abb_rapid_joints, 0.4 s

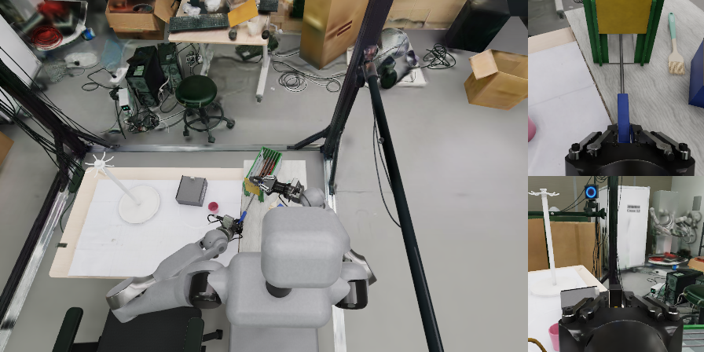R joints -48 69 5 107 18 -25 -38, 482 108 227, 40 90 -17, 91 -40 0, 17. L joints 74 -30 0 -132 -65 36 -34, 351 163 32, 57 -26 -78, -40 -92 1, 16. Camera -105 30 1365, 47 1 -88, 1 -100 -1
T_ROB_R: MoveAbsJ [-48.2,69.0,4.8,106.9,18.2,-25.3,-37.8], vmax, fine, tool0;
T_ROB_R: g_MoveTo 16.9;
T_ROB_L: MoveAbsJ [73.7,-29.8,0.4,-131.9,-64.5,36.3,-33.7], vmax, fine, tool0;
T_ROB_L: g_MoveTo 16.0;

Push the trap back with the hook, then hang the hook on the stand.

T_ROB_R: g_MoveTo 4.9;
T_ROB_L: MoveAbsJ [83.5,-16.4,1.9,-136.9,-63.3,20.1,-34.9], vmax, fine, tool0;
T_ROB_L: g_MoveTo 0.0;
